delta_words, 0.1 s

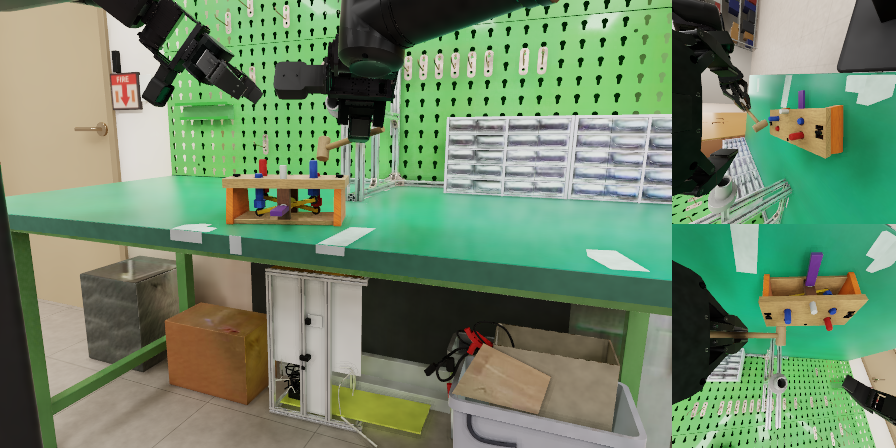R 40 -2 839, -1 46 89, 6 -89 46, 12. L -150 -63 876, 76 64 -7, 9 0 100, 108. Camera 172, 0 19 98, 100 0 0

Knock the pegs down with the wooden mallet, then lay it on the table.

R right 19 down 5 near 5 tipnear 5 cw 2 tipleft 7 close 12 L right 0 open 1
